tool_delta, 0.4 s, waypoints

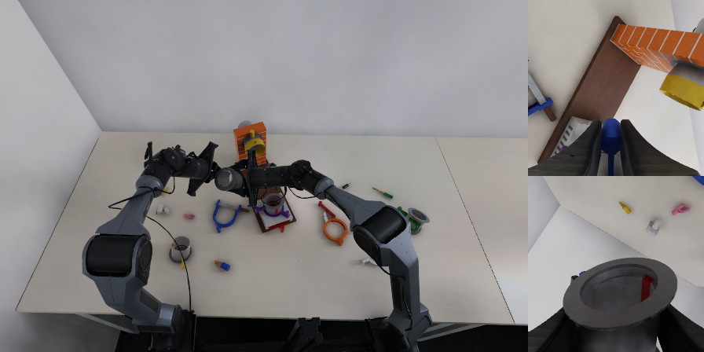R -100 732 493, -90 39 20, 2 50 -87, 56. L -147 734 526, 43 78 46, 43 -62 65, 13. Camera 929, 0 82 57, 100 0 0

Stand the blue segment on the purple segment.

R501501501500500500489 L500500497500500500515
